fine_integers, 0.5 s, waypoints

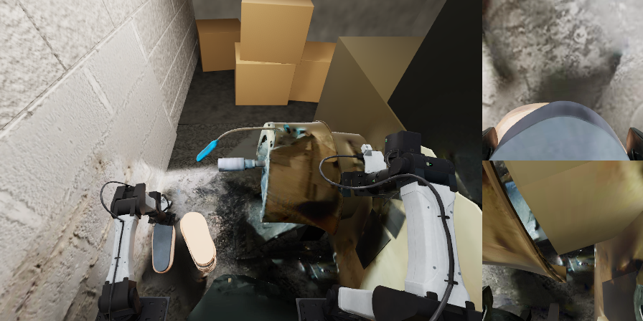R 276 -361 648, 44 -1 -90, -3 -100 0, 98. L 445 388 46, 21 -3 -98, -12 -99 0, 88. Camera -81 0 1170, 66 -2 -75, 0 -100 3
27612,-36051,64816,30554,-452,7062,9813,44451,38800,4573,31055,-1870,3304,8792

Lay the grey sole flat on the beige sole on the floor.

27619,-36048,64819,30555,-450,7066,9820,44214,38625,2816,30885,-1834,3417,4718
